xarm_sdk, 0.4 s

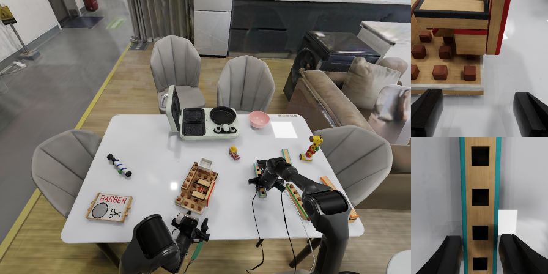R 396 -225 27, 10 0 -100, -4 -100 0, 31. L 259 85 29, 81 -37 -45, -41 -91 1, 59. Camera -74 79 875, 69 -4 -73, -3 -100 2
right.set_servo_cartesian([395.6, -225.1, 26.7, -179.8, -5.6, -2.3])
right.set_gripper_position(309)
left.set_servo_cartesian([259.4, 84.6, 28.6, 179.3, -63.2, -23.8])
left.set_gripper_position(598)

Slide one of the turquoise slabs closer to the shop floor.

right.set_servo_cartesian([379.4, -188.2, 26.5, -179.7, -4.6, -8.3])
right.set_gripper_position(181)
left.set_servo_cartesian([260.6, 83.6, 31.6, 179.2, -64.2, -23.7])
left.set_gripper_position(600)
